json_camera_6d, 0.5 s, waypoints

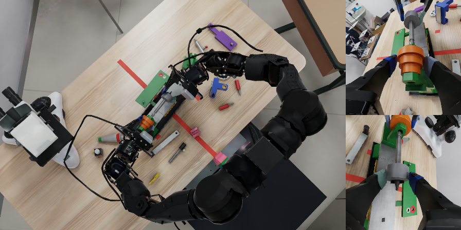R -18 -65 1300, -74 55 38, -67 -62 -41, 36. L -90 23 1279, 45 -75 49, 70 63 32, 44. Camera 1402, 0 -23 -97
{"right": {"position": [-0.018, -0.065, 1.300], "rotation": [-0.006, 0.558, -0.830, -0.668, -0.620, -0.412], "gripper": 0.036}, "left": {"position": [-0.090, 0.023, 1.279], "rotation": [0.552, -0.194, -0.811, 0.701, 0.635, 0.325], "gripper": 0.044}}

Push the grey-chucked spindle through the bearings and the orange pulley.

{"right": {"position": [-0.017, -0.065, 1.299], "rotation": [-0.009, 0.555, -0.832, -0.666, -0.624, -0.409], "gripper": 0.025}, "left": {"position": [-0.090, 0.022, 1.277], "rotation": [0.552, -0.193, -0.811, 0.701, 0.635, 0.325], "gripper": 0.032}}
